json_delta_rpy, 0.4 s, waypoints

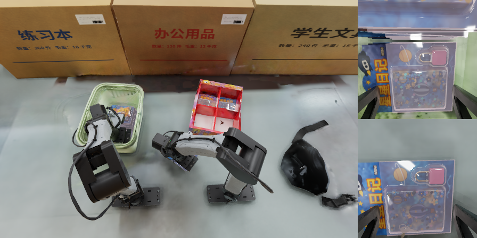R 161 -5 22, 16 -16 -97, -65 -76 2, 89. L 258 290 54, 24 -3 -97, -10 -99 0, 89. Camera -108 34 867, 49 -3 -87, -4 -100 1

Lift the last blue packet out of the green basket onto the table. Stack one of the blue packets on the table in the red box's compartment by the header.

{"right": {"position": {"x": 0.4, "y": -0.3, "z": 0.4}, "rotation": {"roll": 0.0, "pitch": -0.2, "yaw": 0.1}, "grip": 0.91}, "left": {"position": {"x": -1.8, "y": -1.8, "z": -3.0}, "rotation": {"roll": -0.1, "pitch": 0.4, "yaw": -0.3}, "grip": 0.92}}
